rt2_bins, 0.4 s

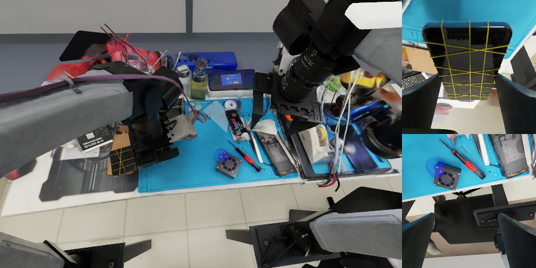R 246 -206 195, 10 0 -99, -26 -97 -3, 87. L 252 112 82, -1 0 -100, -97 -24 1, 74. Camera 56 4 543, 46 -11 -88, -11 -99 6

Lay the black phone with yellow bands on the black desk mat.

0 123 157 73 134 166 93 0 111 203 125 128 130 99 159
